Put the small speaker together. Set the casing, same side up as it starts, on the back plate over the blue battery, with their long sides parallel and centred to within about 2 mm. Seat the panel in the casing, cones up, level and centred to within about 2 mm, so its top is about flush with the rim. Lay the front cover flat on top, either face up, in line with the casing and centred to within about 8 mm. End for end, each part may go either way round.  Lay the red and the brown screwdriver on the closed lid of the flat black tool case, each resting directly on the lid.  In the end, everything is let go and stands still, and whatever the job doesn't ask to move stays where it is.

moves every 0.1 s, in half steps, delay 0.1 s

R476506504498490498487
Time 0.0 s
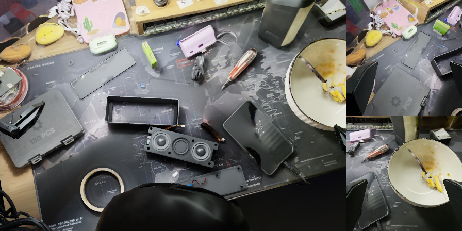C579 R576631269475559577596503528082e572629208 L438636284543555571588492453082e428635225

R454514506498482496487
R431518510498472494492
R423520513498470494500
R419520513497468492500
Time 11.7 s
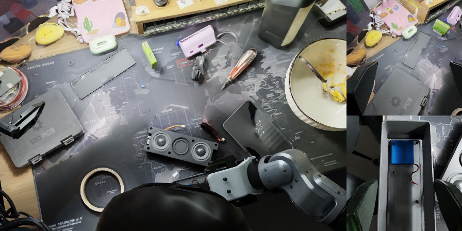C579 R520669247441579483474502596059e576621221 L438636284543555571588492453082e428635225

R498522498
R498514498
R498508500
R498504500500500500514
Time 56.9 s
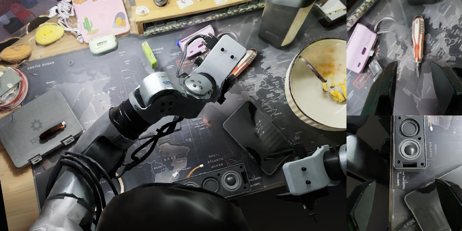C579 R547657251440578485475500597063e581604215 L529664303549572550574495433037e470634260

L531496513510502499500
L527498512510502499500
L527498510510504499500
L527494510510504499500
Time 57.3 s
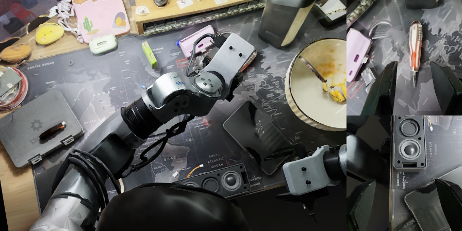C579 R547657251440578485475500597063e581604215 L531666304548571551576495435037e473633260

L525492508510504501500
L523490508510504501500
L523490508510504499500
L523490508510504499500
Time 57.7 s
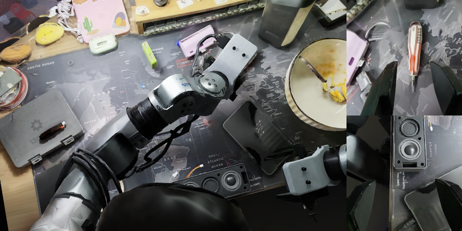C579 R547657251440578485475500597063e581604215 L533668305548571551576496435037e474633260

L523488506510504499500
L520484504510506499500
L518480504510506499500
L516478503508506501500
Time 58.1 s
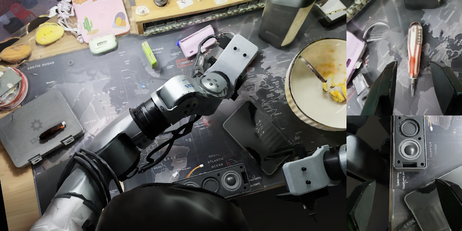C579 R547657251440578485475500597063e581604215 L534670306548571552576495435037e475633260

L514480505508506501500
L516480503508506501500
L512486501506504499500
L506492501
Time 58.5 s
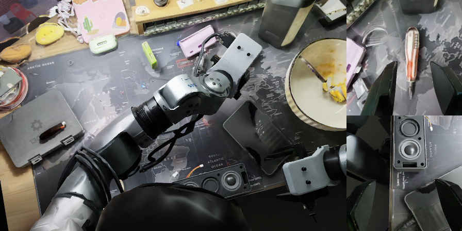C579 R547657251440578485475500597063e581604215 L535668306549570552575497434037e476632261

L504494502
L502494502
L502496500
hold
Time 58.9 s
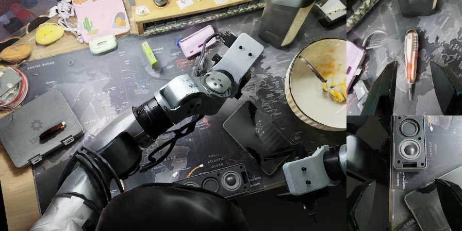C579 R547657251440578485475500597063e581604215 L536667306549569553575498433037e476632261

hold
hold
L507522507500502500500
L511544513500506500500
L512562519
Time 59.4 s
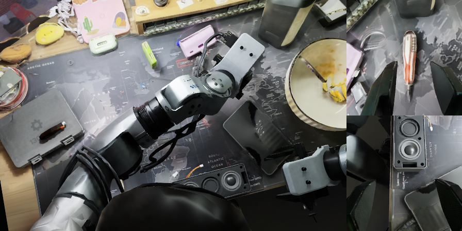C579 R547657251440578485475500597063e581604215 L537669306550569552574497433037e477632261

L508564519
L505552516
L495544516
L493526511502500504470
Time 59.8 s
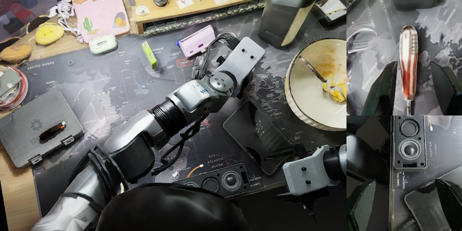C579 R547657251440578485475500597063e581604215 L539678309551569551573497432037e482630260

L494514504502500502470
L496504502502500502483
L496504502500500502487
L496504500500500502487
